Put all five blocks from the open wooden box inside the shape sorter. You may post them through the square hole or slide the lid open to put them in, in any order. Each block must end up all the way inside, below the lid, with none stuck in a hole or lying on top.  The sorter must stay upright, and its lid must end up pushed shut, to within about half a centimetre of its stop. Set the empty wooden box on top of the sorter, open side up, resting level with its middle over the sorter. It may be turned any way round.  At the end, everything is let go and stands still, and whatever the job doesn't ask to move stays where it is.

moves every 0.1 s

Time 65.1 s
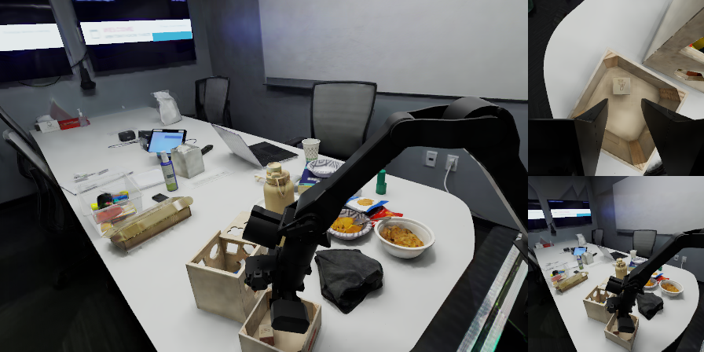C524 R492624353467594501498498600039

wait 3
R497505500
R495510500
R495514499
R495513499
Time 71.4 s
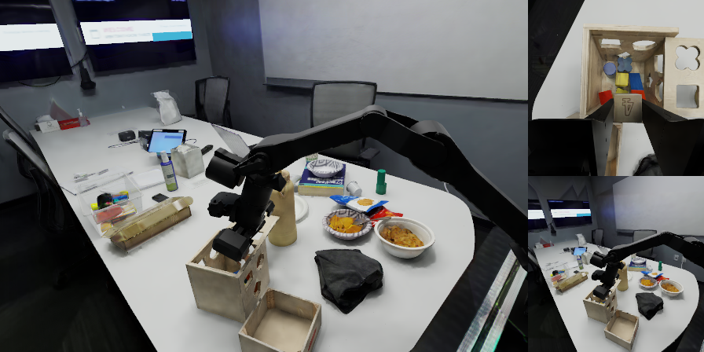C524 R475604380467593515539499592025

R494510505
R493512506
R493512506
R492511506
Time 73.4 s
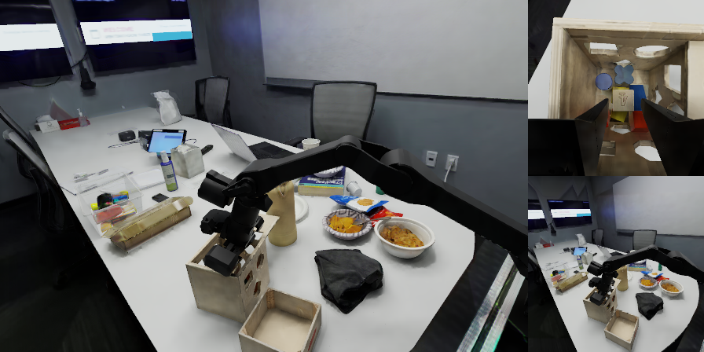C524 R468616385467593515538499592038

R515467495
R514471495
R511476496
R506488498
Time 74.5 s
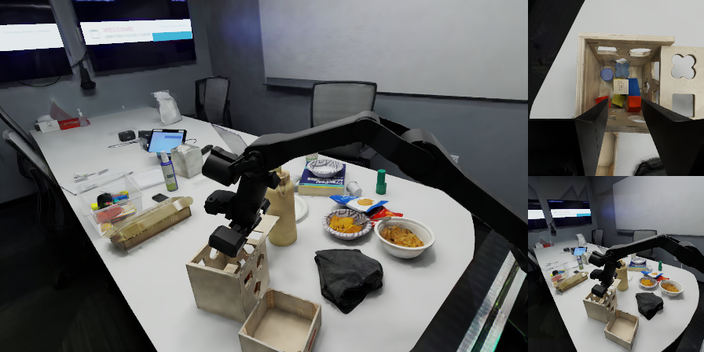C524 R473604383467593515538499592031

R501503512501500501461
R502503515501500502476
R501502515
R501503515501500502500
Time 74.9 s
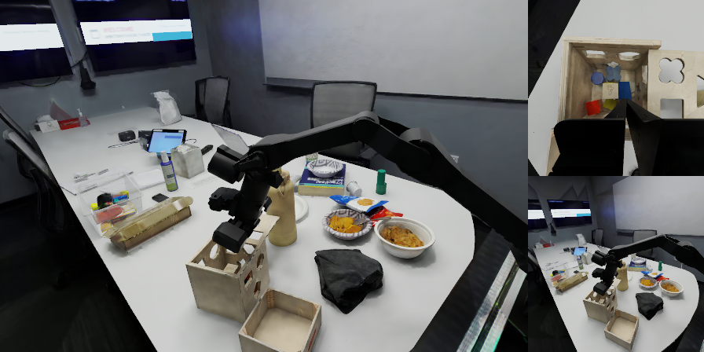C524 R473605389464592516538498592000

R501502515
R501503514501500502500
R500502515
R500503510501500501500
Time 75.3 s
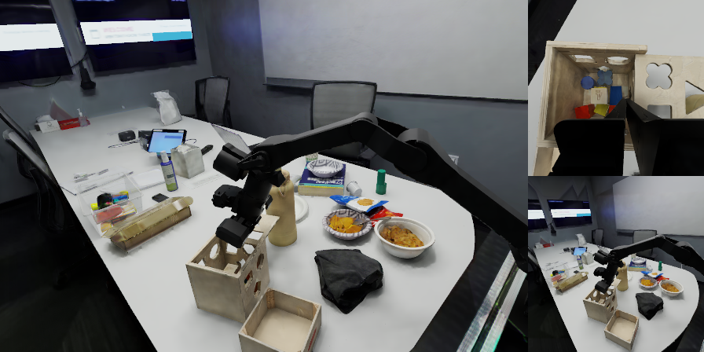C524 R473607394462591517539498592000

R500502510501500502500
R501502513
R501501516501500502500
R502501516501500502500
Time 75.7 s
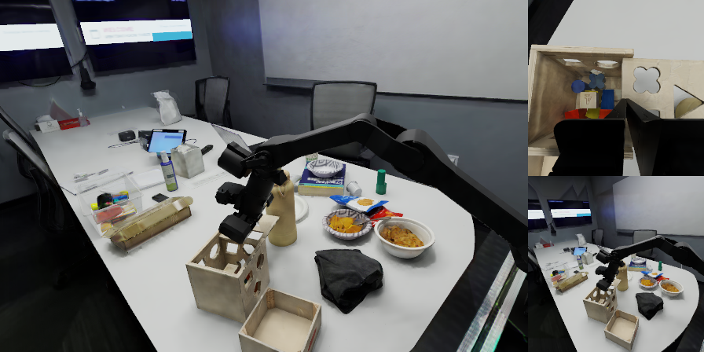C524 R473607399460590518539498592000

R501503515501500502500
R501503510
R501507506
R500511504
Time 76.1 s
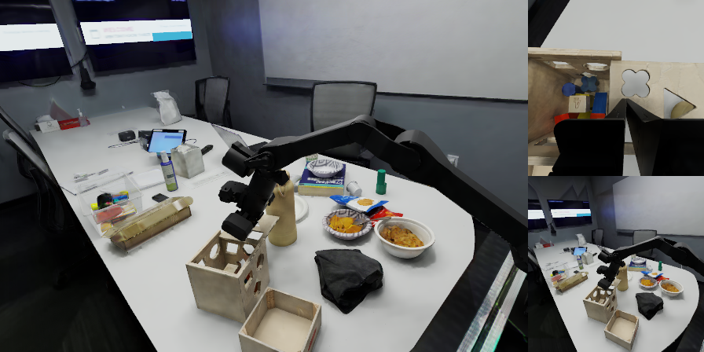C524 R474609403458589519539499592000

R500512502
R498506495
R495503489
R494503486
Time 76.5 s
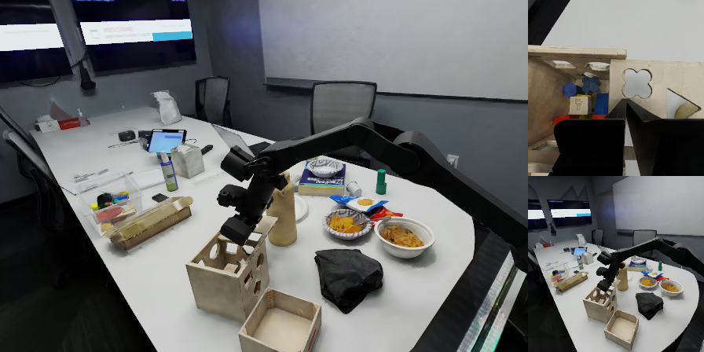C524 R472610401458589519538498592000

R494502485
R495503486
R495503487
R495503486
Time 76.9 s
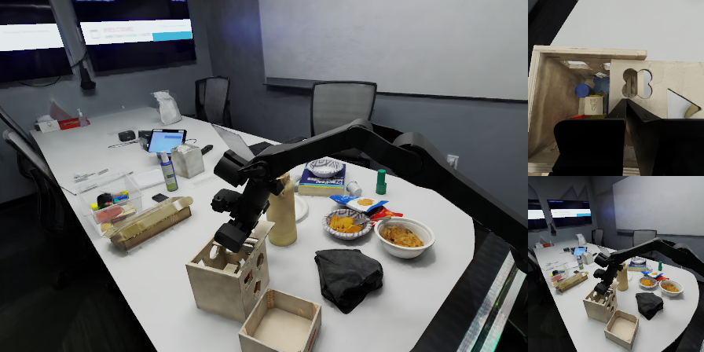C524 R470610396458589519538498592000

R494502486
R497503490
R497503491
R495503488
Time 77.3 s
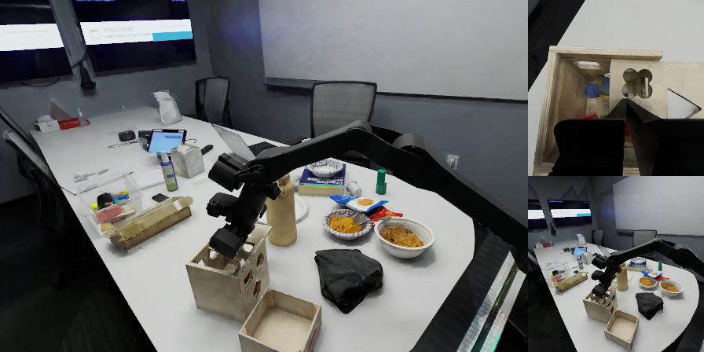C524 R468610391458589519538498592000

R495502487500500500500
R494502485
R495504486
R494502486
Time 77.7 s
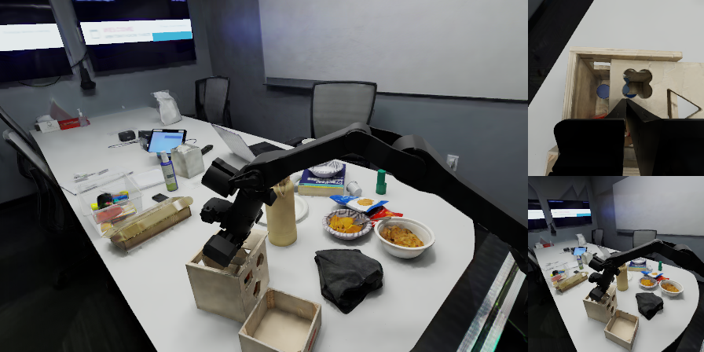C524 R465610386458588519538498592000

R494502486
R495503487
R496502490
R496502490
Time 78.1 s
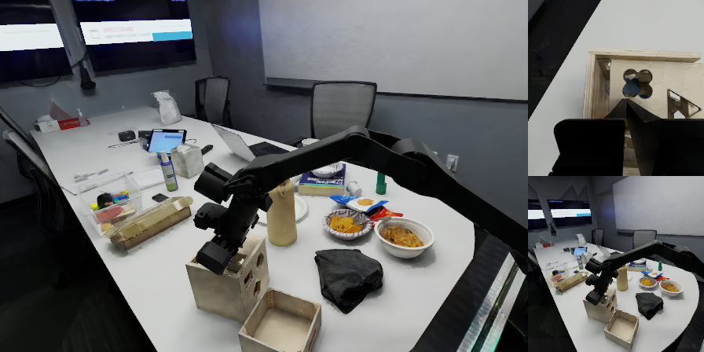C524 R463610381458589519538498593000

R495502488
R495503487
R496503490
R497502494
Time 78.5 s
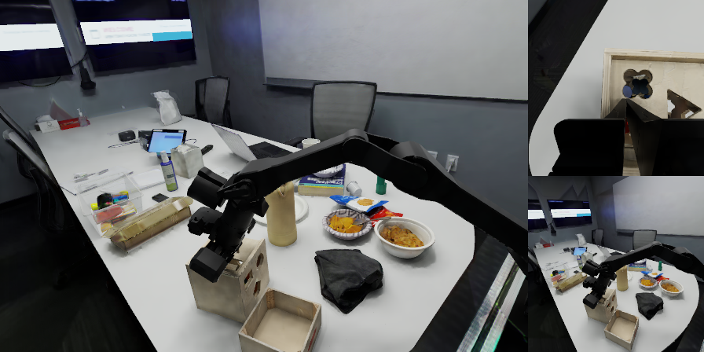C524 R461610376458589519538498593000

R498502494499500500500
R501490497
R503477500
R517467498500500500526
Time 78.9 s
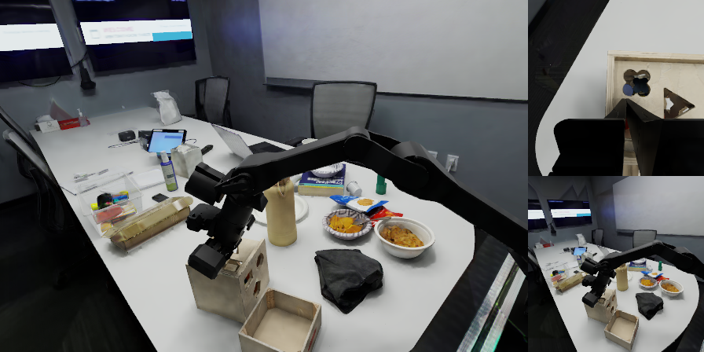C524 R463606376459589519538498592003

R530464495500500501526
R532473494500500500520
R527480494
R515490497
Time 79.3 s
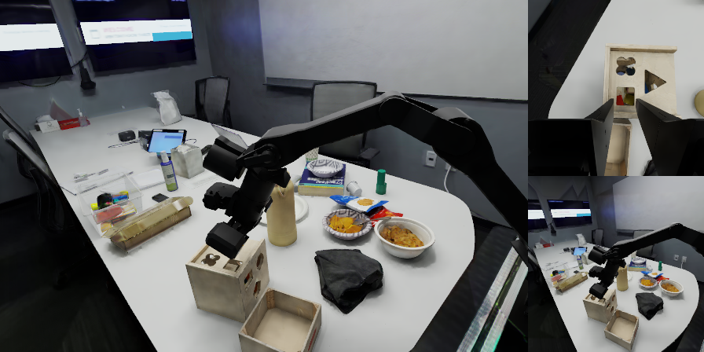C524 R473595374458589519538499592026

R505497499
hold
hold
R501501501
R504506500
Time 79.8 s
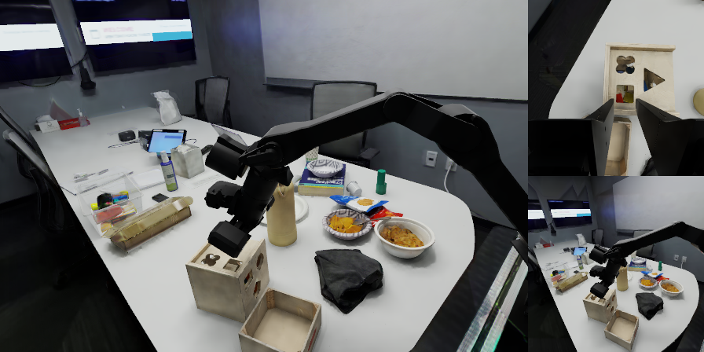C524 R474595373458589519538499592025

R508514498500502500500
R513521498
R517525497500502500500
R521528496500503500500
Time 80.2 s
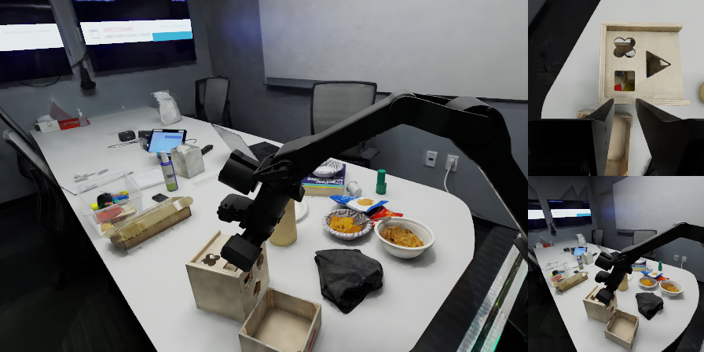C524 R480603372458589520540499592025

R525530494500503500500
R530530494500503500500
R533531493500503500500
R535530491499503500500
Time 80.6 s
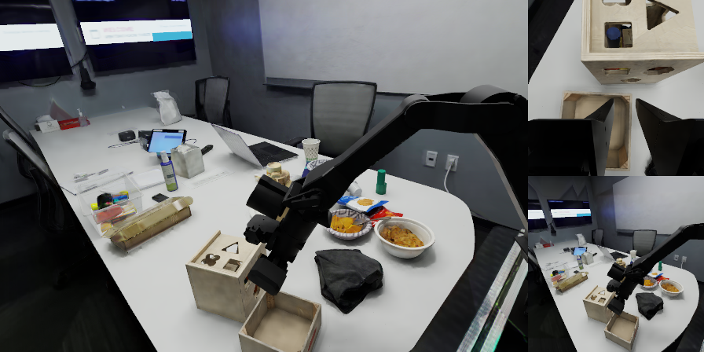C524 R492615369459589521544499590025

R535527491499503500500
R533522492500503499500
R529518493
R522513495500502500500
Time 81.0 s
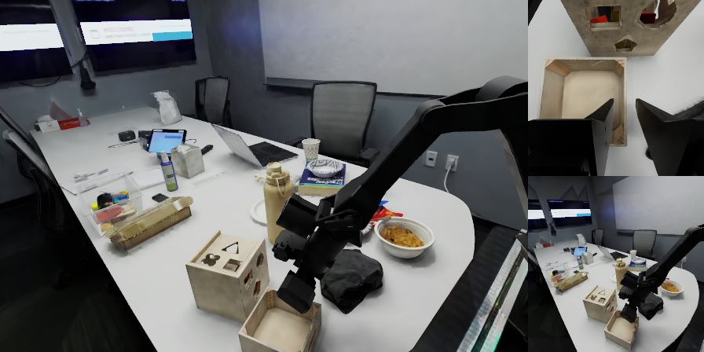C524 R504622366461589522547498588025

R514508497
R506503498
hold
hold
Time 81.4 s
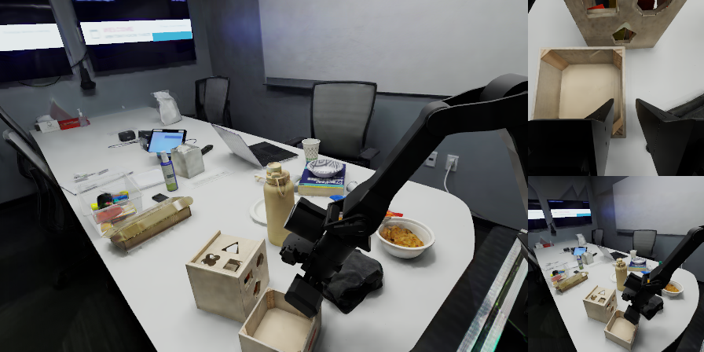C524 R507624365460589522548499588025

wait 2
R498504501
R496508503
R495509503
R496507503
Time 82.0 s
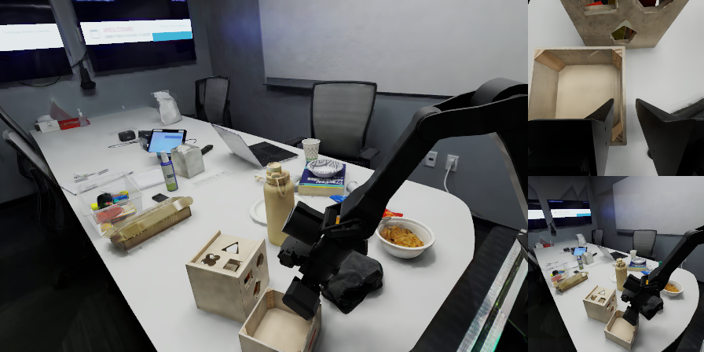C524 R506627366460589523548499588025

R496507502
R496506502
R497506502
R497505501
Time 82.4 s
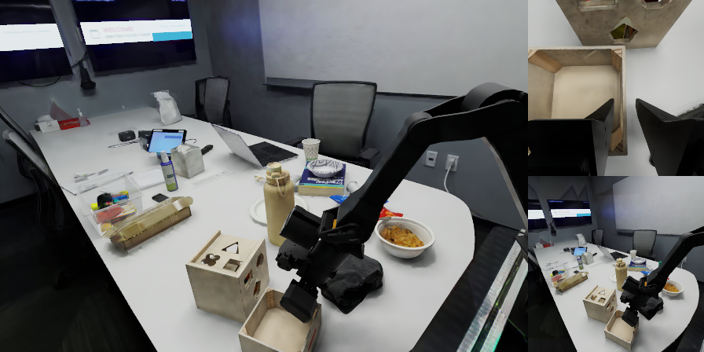C524 R505629367460589523548499588025

R498505502
R497504501
R498504501
R498504501
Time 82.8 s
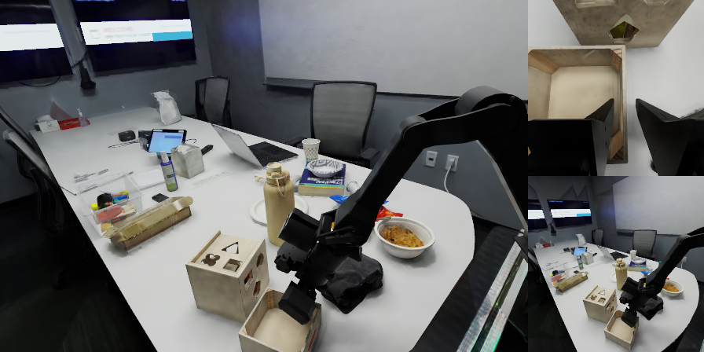C524 R504631367460589523548499588025

R497504502
R497504502
R498504501
R499505501
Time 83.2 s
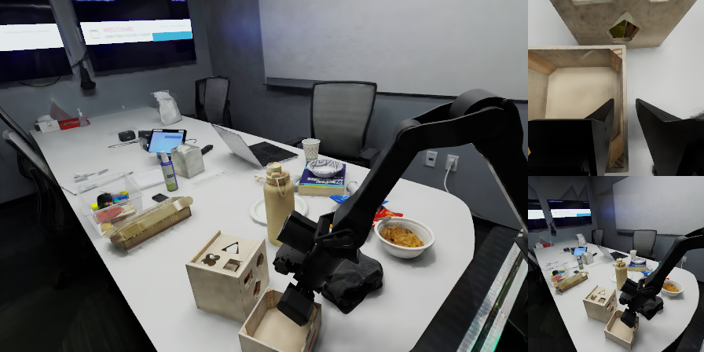C524 R503632368461589523548499588025

R498504501
R498504501
R498504501
R498503500
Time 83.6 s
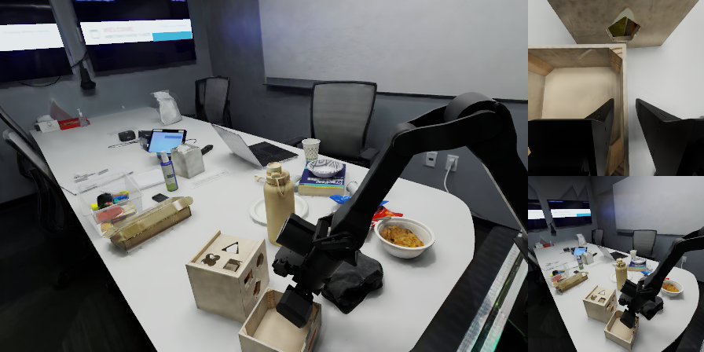C524 R503634368461589523548499588025

hold
hold
hold
hold
R500500500500500500474
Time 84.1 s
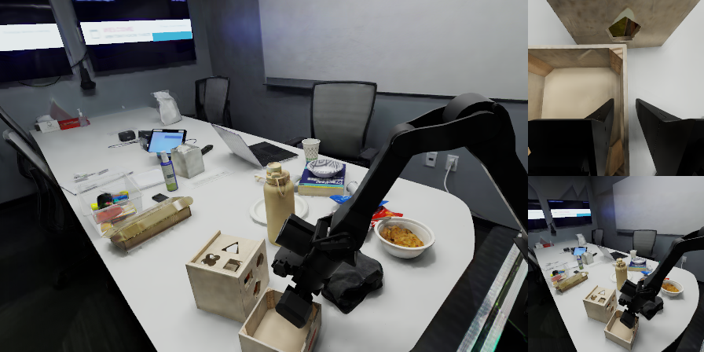C524 R503634368461589523548499588018

R500500500500500500474
R500501500500500500488
hold
R501484500
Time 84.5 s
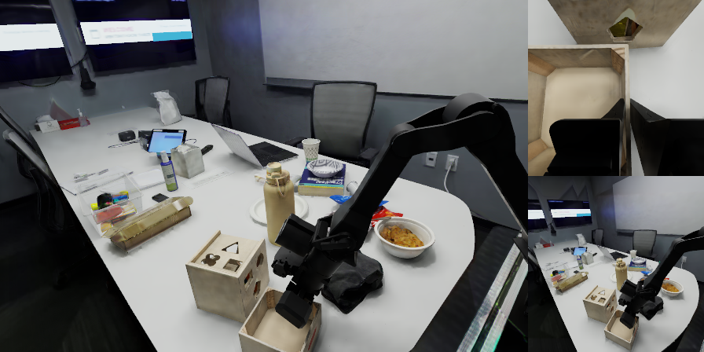C524 R503633368461589523548499588003

R501468500
R500451500
R500442500
R500438499
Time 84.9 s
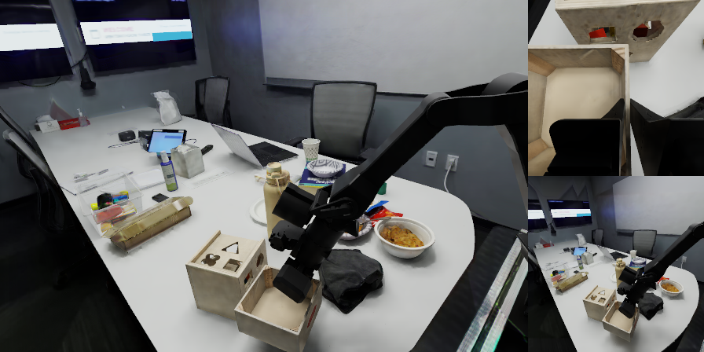C524 R503615368461589523548499588003

R501439499
R499439502500505500497
R498439505500510500497
R488448517500514501497
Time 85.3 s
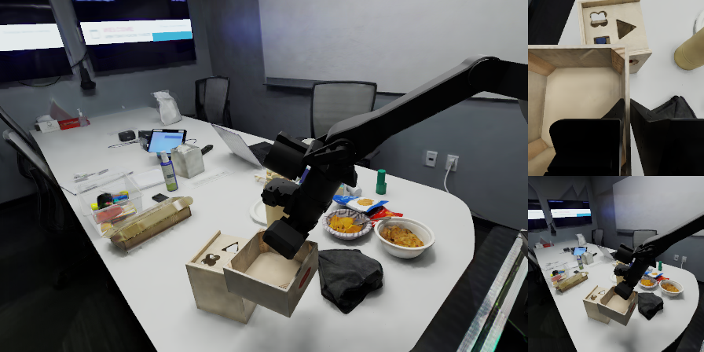C524 R502594369463589525553498585003

R478455528500515501497
R477468529500513501497
R482477523500511501497
R490490512500506501497
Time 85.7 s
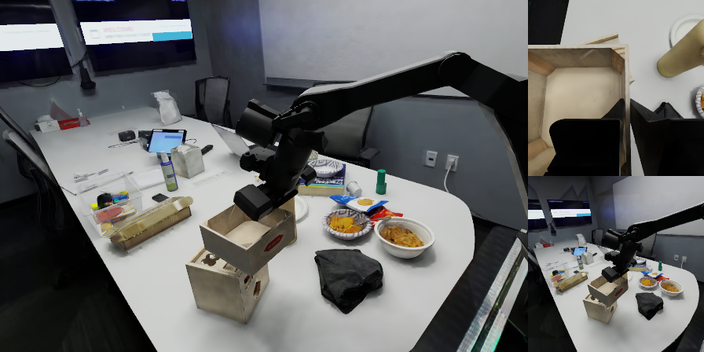C524 R493580380467589532568499573003

R496496504
hold
hold
hold
R497503504
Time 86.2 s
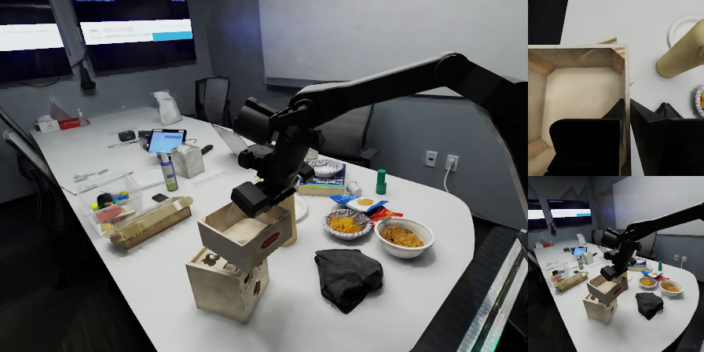C524 R492580381468589533569499572003

R494507507
R491508509
R491508509
R491507510
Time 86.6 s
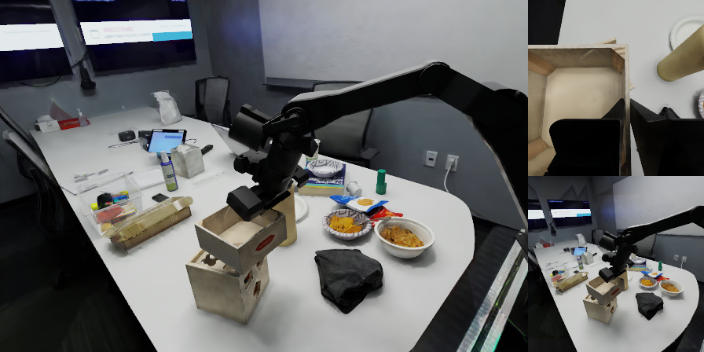C524 R489583384468589533569499572003

R491507510
R491508510
R491508509
R495504506
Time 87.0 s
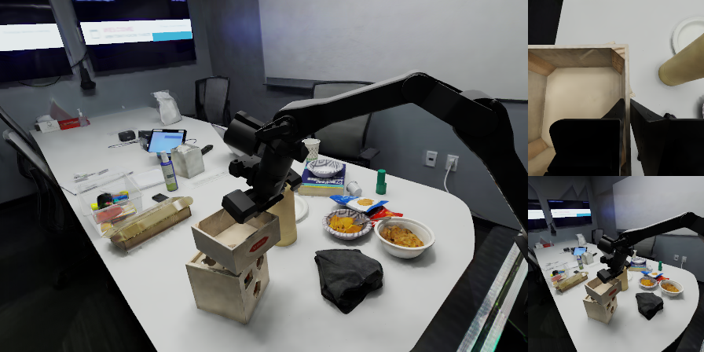C524 R486587387468589533569499572003

R495505506
R493506508
R491507509
R491507510
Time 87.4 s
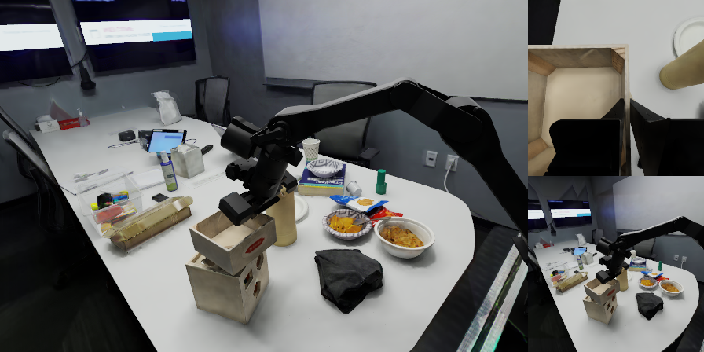C524 R484590390468589533569499572003

R491507509
R491508510
R492508510
R491508510
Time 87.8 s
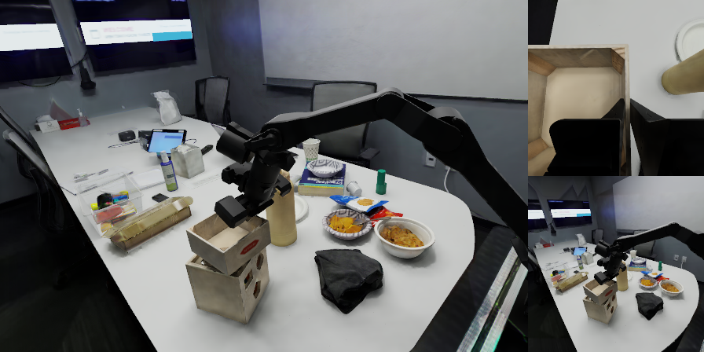C524 R480593394468589533569499572003

R494504506
R494504506
R493505507
R492508509
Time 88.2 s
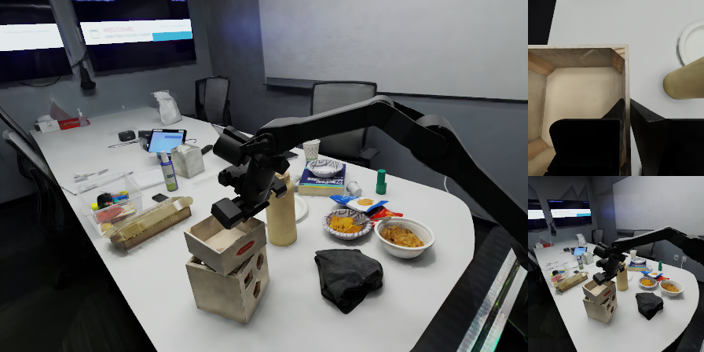C524 R478596397468589532569499572003

R495508507
R496509503
R498506501
R499504501
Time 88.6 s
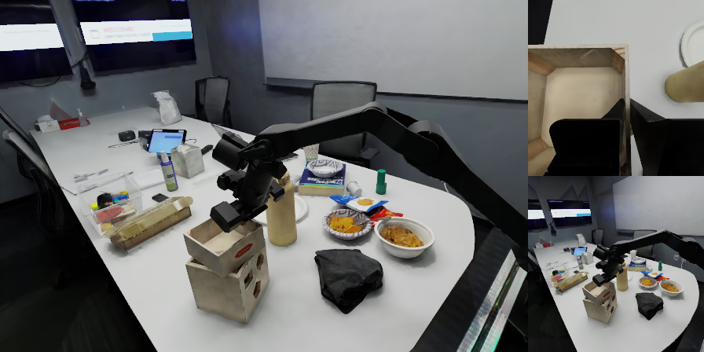C524 R477599398468589533569499572003

R500501500500500501527
R500501500500500500527
R500500500500500500522
hold
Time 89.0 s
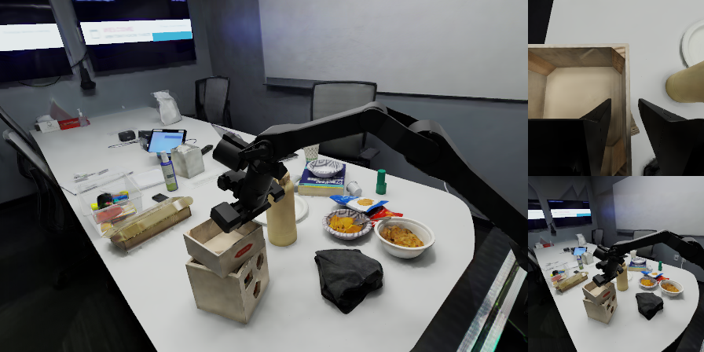C524 R477599398467589532569499572031

hold
hold
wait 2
R504491496
R509481493
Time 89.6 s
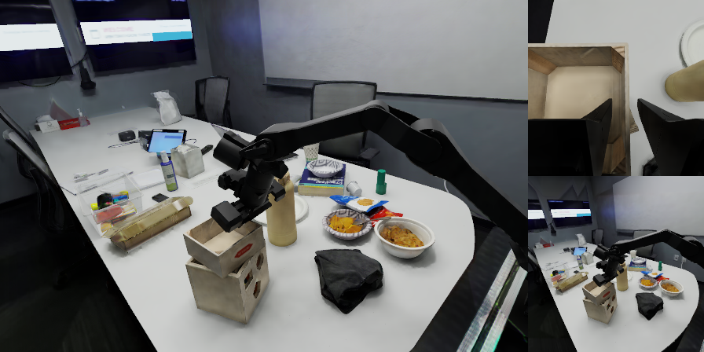C524 R478597397467589532569499572030

R513469488
R516463486
R514468487
R511474490
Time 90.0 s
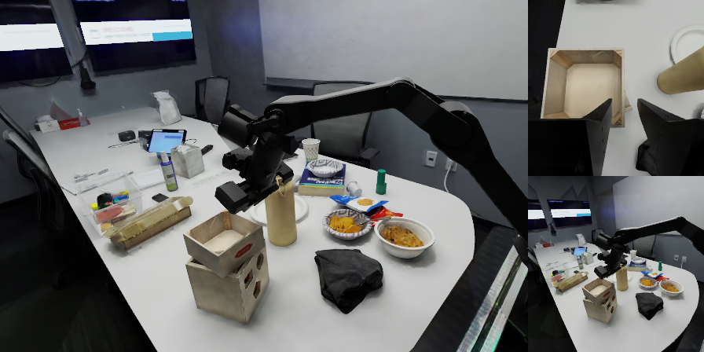C524 R483584393467589532569499572030

R506487495
R502495498
hold
hold
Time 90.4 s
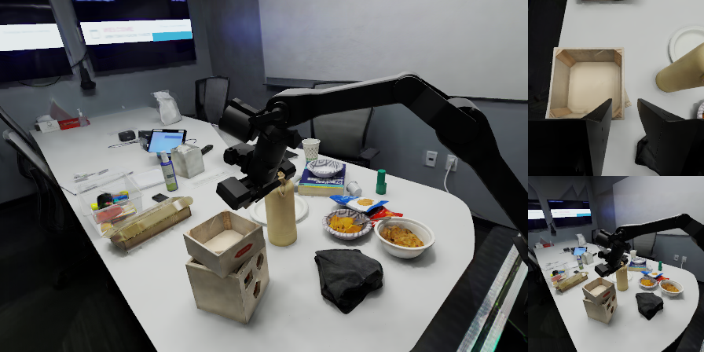C524 R484582391467589532569499573030

hold
hold
hold
hold
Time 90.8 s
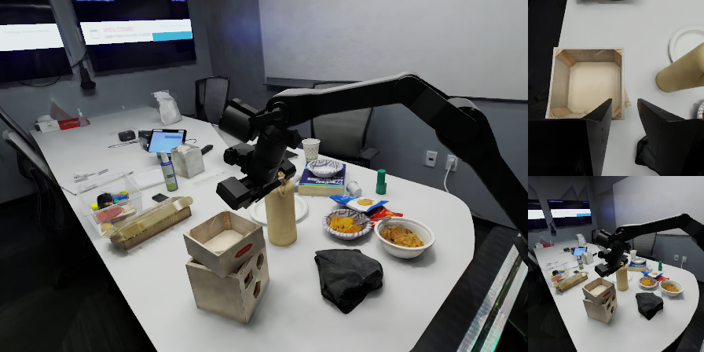C524 R484582391467589532569499572030

hold
hold
hold
hold
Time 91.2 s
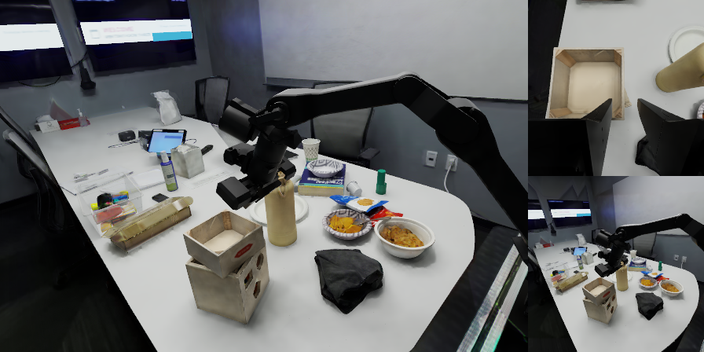C524 R484582391467589532569499572030

hold
hold
hold
hold
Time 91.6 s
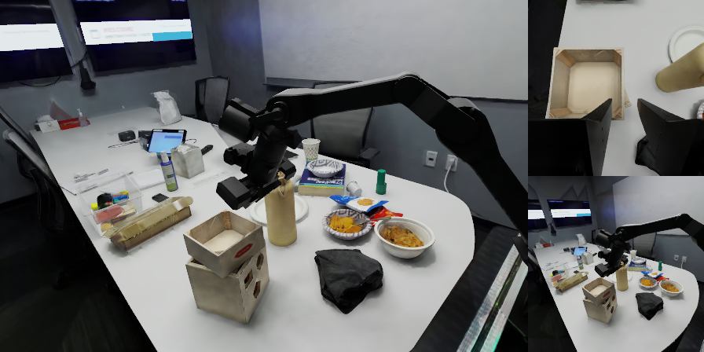C524 R484582392467589532569499572030

done
